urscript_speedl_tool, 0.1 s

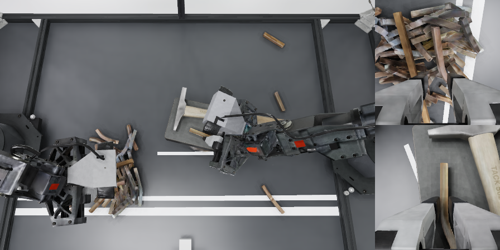R 40 595 155, -58 78 23, 37 0 93, 8. L -199 569 47, 19 98 2, 10 0 -99, 19. Camera 704, -1 96 29, 100 1 0

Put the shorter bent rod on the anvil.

speedl(in_tool([-0.005, -0.005, 0.000, 0.00, 0.00, 0.00]), a=5) # right
rq_move(255) # right
speedl(in_tool([0.000, 0.000, 0.000, 0.00, 0.00, 0.00]), a=5) # left
rq_move(166) # left
